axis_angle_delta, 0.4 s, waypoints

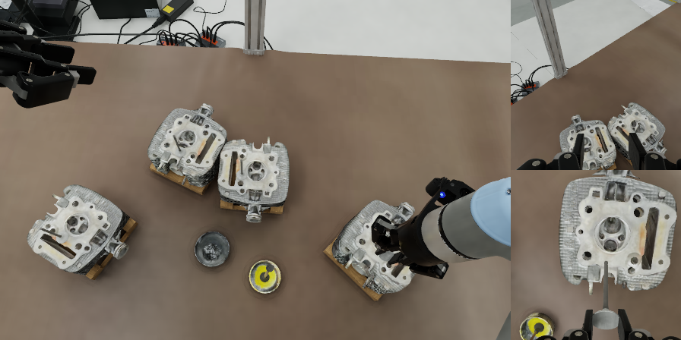R 319 -291 227, -1 6 -100, -60 -80 -4, 25. L 480 194 520, 53 -47 -71, -68 -74 -1, 44. Camera 210 -29 846, 40 -1 -92, 4 -100 3

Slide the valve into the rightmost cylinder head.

right position: 3.3 -3.5 -5.3; rotation: -0.36 -0.17 -0.92 2.8; gripper: 0.0
left position: 0.0 0.0 0.0; rotation: -0.31 0.85 0.42 0.1; gripper: 4.3
